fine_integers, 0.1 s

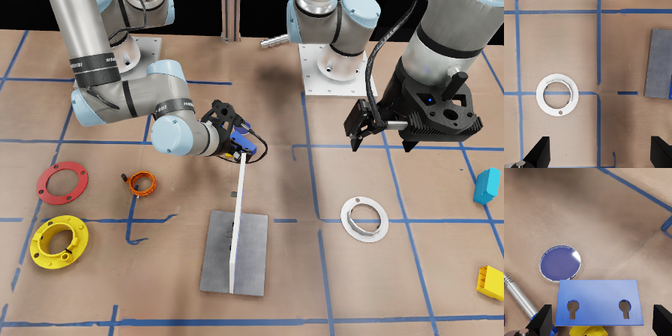R 338 25 46, -46 44 -77, 69 72 0, 88. L 549 264 354, 7 0 -100, 0 -100 0, 88. Camera 850 11 814, -49 6 -87, 2 100 6
33837,2525,4641,-9208,-23005,-3373,8760,54888,26387,35413,-31389,-14,-1070,8760

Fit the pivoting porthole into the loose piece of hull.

33461,2768,4323,-9272,-23037,-3247,8760,54889,26387,35416,-31389,-14,-1070,8760
